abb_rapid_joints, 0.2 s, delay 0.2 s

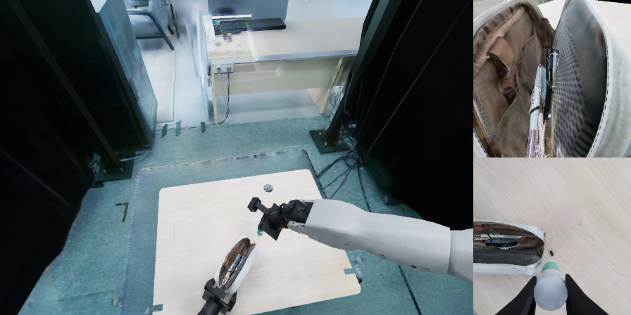R joints -46 -40 90 92 -54 -37 0, 492 -35 229, 22 40 -89, 87 -50 -1, 24. L joints -8 23 -48 -58 13 -36 -10, 344 89 35, 82 -49 -30, -53 -84 -8, 77. Torso joints -124. Base. Camera 159 61 1036, 62 0 -78, 0 -100 1
T_ROB_R: MoveAbsJ [-46.5,-40.4,90.3,92.0,-53.5,-37.5,-0.2], vmax, fine, tool0;
T_ROB_R: g_MoveTo 24.3;
T_ROB_L: MoveAbsJ [-7.7,23.4,-48.3,-58.2,12.7,-35.6,-9.8], vmax, fine, tool0;
T_ROB_L: g_MoveTo 77.1;
Set_torso [-124.4];
Set_base [0.0,0.0,0.0];

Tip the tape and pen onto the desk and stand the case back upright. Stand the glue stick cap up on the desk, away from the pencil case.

T_ROB_R: MoveAbsJ [-49.1,-42.2,91.6,88.6,-52.4,-34.3,4.9], vmax, fine, tool0;
T_ROB_R: g_MoveTo 14.0;
T_ROB_L: MoveAbsJ [-9.1,25.7,-48.2,-64.2,12.7,-31.9,-10.3], vmax, fine, tool0;
T_ROB_L: g_MoveTo 67.1;
Set_base [-0.1,0.0,0.0];
